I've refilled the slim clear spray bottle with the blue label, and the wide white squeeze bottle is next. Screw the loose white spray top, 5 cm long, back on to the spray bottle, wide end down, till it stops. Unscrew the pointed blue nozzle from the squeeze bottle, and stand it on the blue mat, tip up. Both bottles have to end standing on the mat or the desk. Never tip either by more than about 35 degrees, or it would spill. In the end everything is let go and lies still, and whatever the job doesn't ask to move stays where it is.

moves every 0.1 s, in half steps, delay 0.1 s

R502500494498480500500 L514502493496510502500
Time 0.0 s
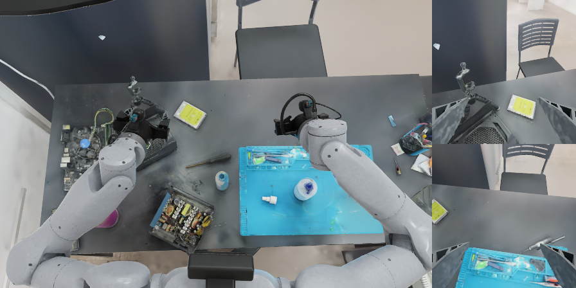C572 R553730345494583556599499512082e612702258 L453728351513558581598502483083e392720251

R504500490496458500500 L531504483492522502500
R527500485494440498500 L543504476488532504500e476450509
R528498489494456494500 L525500485492520504500e474444509
R537492479492428492500e516346455 L523500485492522508500
R547490470490400490500e505372466 L551506470484538507500
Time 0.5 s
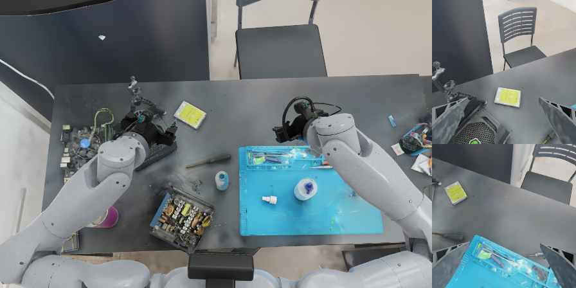C572 R549731344477584549590499543082e616688254 L461729346527565572593502463083e388712253

R556494454485374485500e492386488 L565504466482546507500e485426537
R567504432481350477500e482392511 L563502466484548511500e480390545
R579518411475326465500e467394539 L551500470487546518500
R596530387476304449500e454396560 L555500468489548518500
R619540370478290435500e441400578 L559500468489550520500
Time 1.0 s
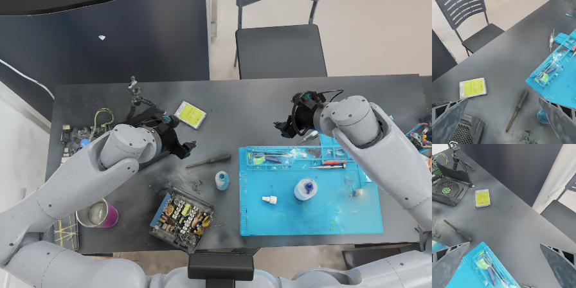C572 R543725348451577542563497578082e615675255 L479732335546577543569500427083e387694263

R637546361485280425500e433410588 L561500468489548520500e538402567
R649546365491282420500e427422589 L561498470493546520500
R646540387499298424500e429438579 L555502474495542518500
R627528415506318436500e432438564 L551504474495538516500
R594516449508364454500e446446542 L537504481496526512500
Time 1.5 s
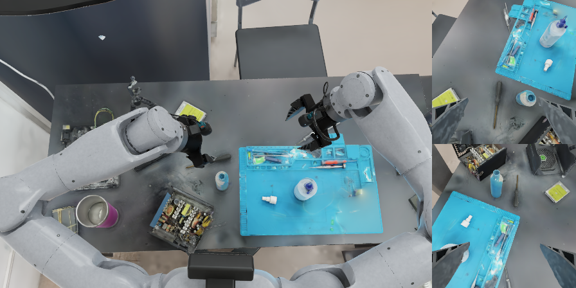C572 R553730331458590487455492589082e606663266 L494733326546587516533500405083e396675278

R559506478507410472500e461456525 L528502487498518510500e537450525
R516496499502468490500 L514502495500510506500e522460511
hold
hold
hold
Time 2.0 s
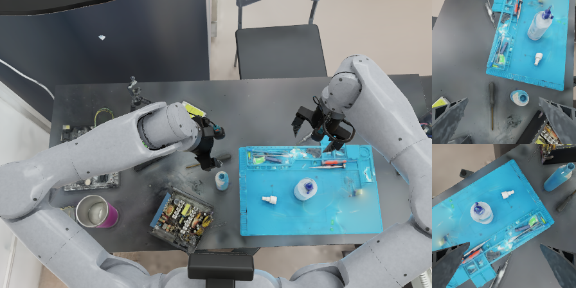C572 R562731326484595475416500554082e600656271 L499733324542590509522500402083e402668283

hold
R494514488508484490500 L498516498500506492500
R487526478519466483500 L496534496503514486500
R469550463529440477491 L486558489501518482500
R459570460537422473491e501480484 L487566486499522478500e475526479
R446580448525410479488e490490506 L483580481497524476494e477534481
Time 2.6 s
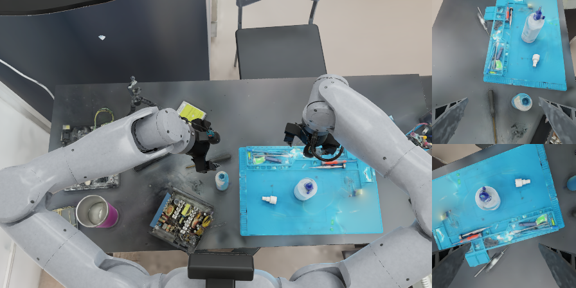C572 R560739323505600492403507525076e600655270 L499740323554584506509501400083e399672281

R450584444513406476492 L479586485499528474494
R450590442499406480489 L479592483495528472494
R448592438485404481492 L479592485491526472500
R456590438476406487489 L481590485491526474500
R462588437468406491492 L483588485491528476500
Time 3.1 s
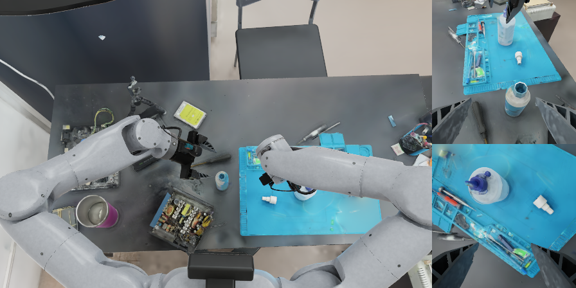C572 R548760312522597510422524443059e595658277 L495760319574566487481502402075e397683280

R472584435462414495490 L487578486491524480500
R474582433458420496493e414472553 L488572488491520484500
R494560456466432493494e412468547 L492552490493516486495
R499546464472446491500e423478539 L496540496494510490495e524544511
R503524480486472493500e453490522 L500520498496504496500
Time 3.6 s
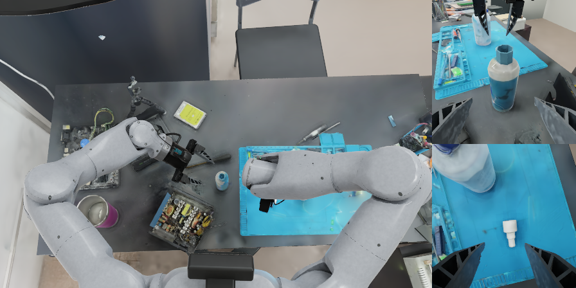C572 R542778299521598497475503403046e584662287 L492776316579552468462501408071e405695287

R500506496498492496500 L502508498
hold
hold
hold
hold
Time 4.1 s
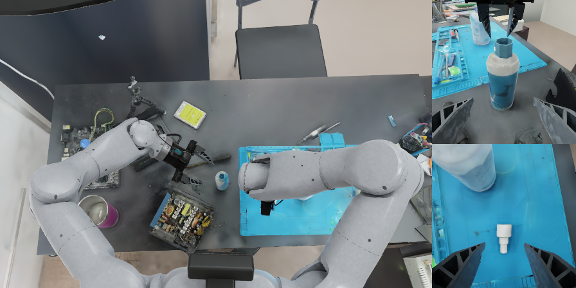C572 R542780298524597496483500402045e578661290 L492778316580550466461500408070e406698288

R502512500 L510508496500500500495
R506524502 L522516491500500500495
R510538498e467498515 L537522485500500500494
R512546496e455496518 L543528480
R516542501 L543528478
R514542499 L539526477
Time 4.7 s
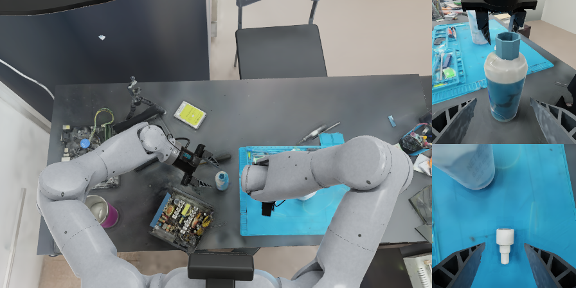C572 R544787298524597496482501402045e573661293 L500783314580551467461500408062e409701289

R508532494e464502513 L527518483
R506522494e458490510 L516512489
R506508502500498498492 L508506496500500500492
R502502502500500500492 L502504498500500500492
R500500500500500500484 L500502500500500500484
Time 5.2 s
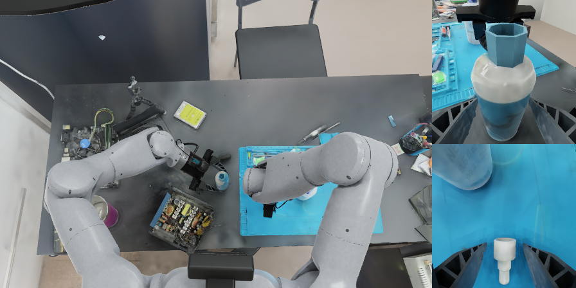C572 R546793298524597496483500402038e567663295 L505786311579550466461500408055e412703291

R500500500500500500484 L500502500500500500484
R500500500500500500484 L500502500500500500484
R502500500500500500484 L500502498500500500484
R502500500500500500492 L500500498500500500492
R500500500500500500492 L500500498500500500492
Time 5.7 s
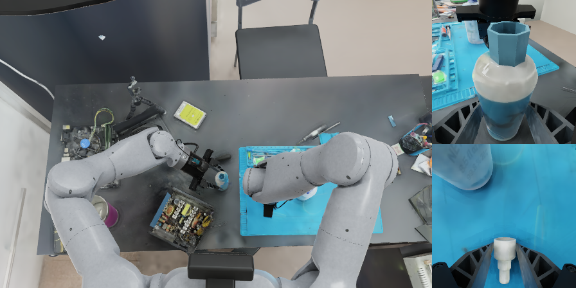C572 R546793298524597496483500402025e567663295 L505786311580550466461500408043e412703291

R500500500500500500492 L498502500500500500492
hold
hold
hold
R500484500500500500506 L498500500500498500506
R500468500
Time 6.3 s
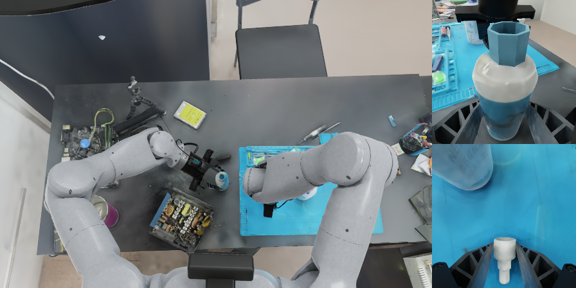C572 R546793298524597496483500402025e568661294 L505786311580550466461500408043e412703291

R484446511503494518500
R465432523507488538500e546422446
R457426532508484556500e573426427
R453424538508478566500
R455420532503480570500
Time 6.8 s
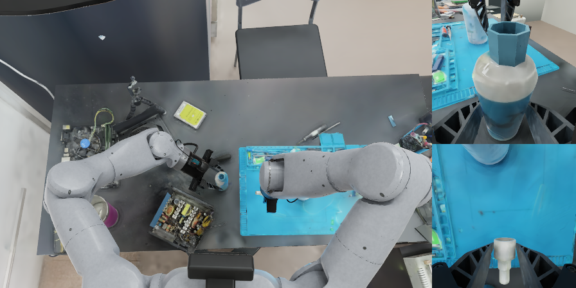C572 R537779301492600499496499400025e578649284 L505786311580550467461500408043e412703290

R457416526501480570500
R453426526497480572500
R449438526491480572500
R437464526485480570500
R425482525484478567500
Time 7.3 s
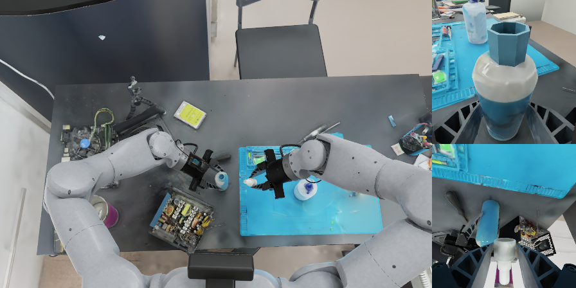C572 R522759307433573486520500402025e597655273 L505786311580550467461500408043e412703290

R421502519480478565500
R419514517478478561500
R440520508482484541500
R458520502487490526500
R480508501494494512500
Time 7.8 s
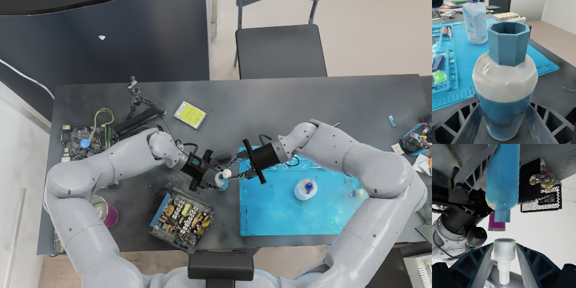C572 R504757311411528464538500407025e590680288 L505786311580550467461500408043e412703290

R492508500
hold
hold
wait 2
R496508498500500502490
R494516496
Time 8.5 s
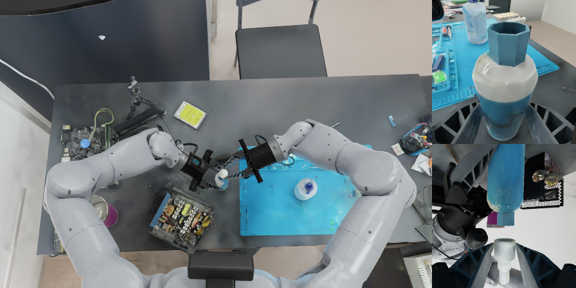C572 R502758311411524462539500408025e588685290 L505786311580550467461500408043e412703290

R496522496
R498522498
R498522500e506526494
R500522500e508528492
R502516502
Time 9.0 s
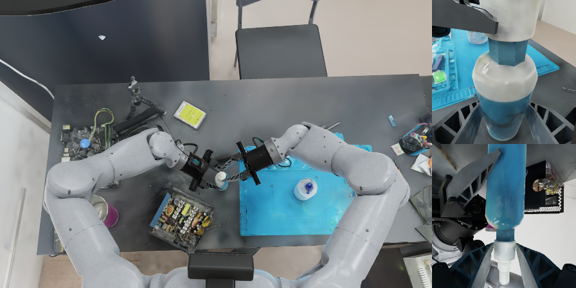C572 R501763311411524461540501408025e587689290 L505786311580550467461500408043e412703290

R502510502
R502504502500502498522
R502502502500502498522
R504500500500500500514
hold
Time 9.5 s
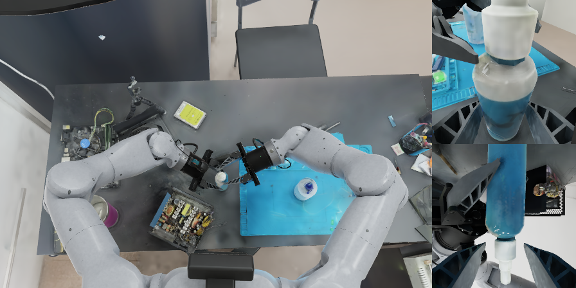C572 R501765311411524462539500408045e587691290 L505786311580550467461500408043e412703290

hold
hold
hold
R500502500507504482500
R498502500515506463500
R498490502526506437500
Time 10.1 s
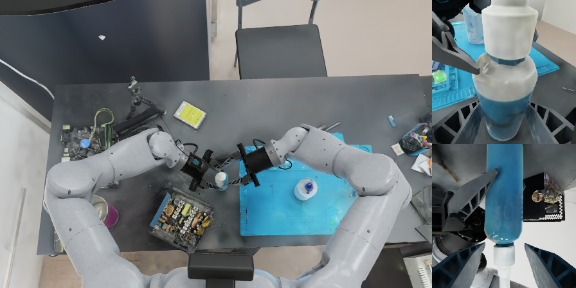C572 R501767311414538466536499407045e586682289 L505786311580550467461500408043e412703290

R500486502533508419500e487350484
R496478500533506413500e450352488
R496480498531506413500
R494484496529504413500
R492486494525504415500
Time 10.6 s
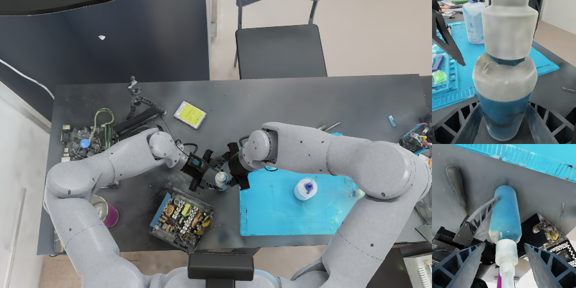C572 R503766312461591489524498403045e577655288 L505786311580550467461500408043e412703290

R490492494518500439500
R490496498511496460500
R496498502507498480500
R494498502
hold
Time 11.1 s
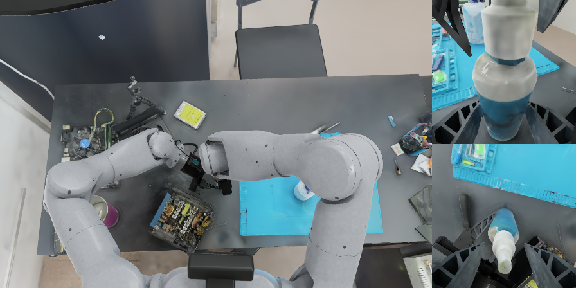C572 R502765311500600500522500402046e553645289 L505786311580550467461500408043e412703290

hold
hold
R500498500500500500460
R500498500500500500460
R500500500500500500470
R500500500500500500476
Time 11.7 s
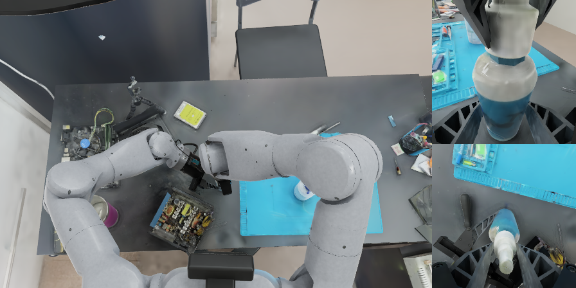C572 R502765311500600500522500402026e553645289 L505786311580550467461500408043e412703290

R500500500500500500476
R500500500500500500476
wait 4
R500502500500526500490
R502502498500552500490
R504504500500576502490
R504506500498594502490e492498500
R504506498498600500490e464478489
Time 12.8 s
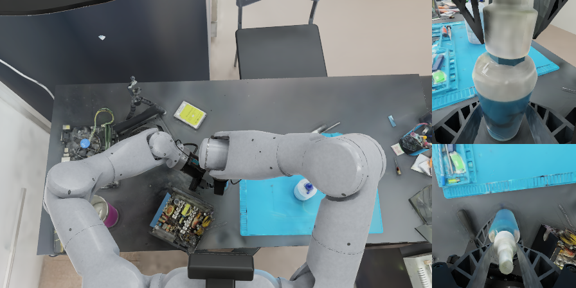C572 R502765311499600500478500402026e555647290 L505786311580550467461500408043e412703290

R504504500500606496490e451470484
R504504498500614496490e453474482
R504504498500618496490e457478484
R506504498500622496490
R506502500500620498490
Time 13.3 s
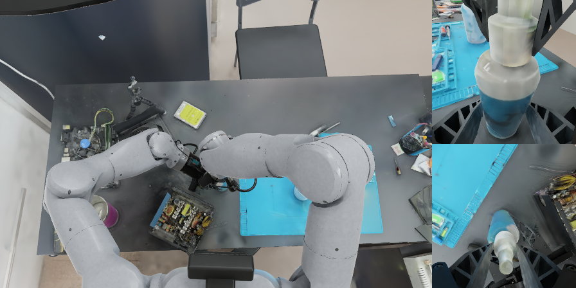C572 R502766311499600500411499455026e548643288 L505786311580550466461500408043e412703290

R504502500500614498490
R502502500500604498490
R500504500500582498490
R498504500500562500490
R498504498498532502490
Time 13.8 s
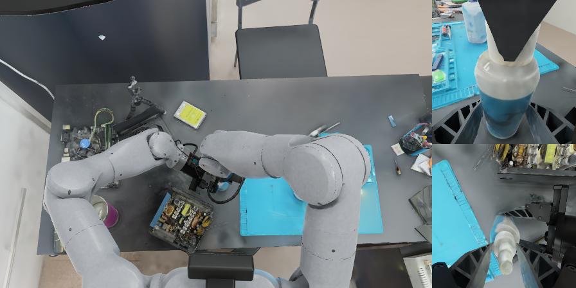C572 R502766311500600501411500545026e546642287 L505786311580550467461500408043e412703290

R498504496498508502490
R498502496
R498502496
R498502496
R498502496
R498502496
R498502496
R498502496
R498502496
R498502496
R498502496
R498502496
R500502496500526500490
R500500496500552500490
R500500496498574500490
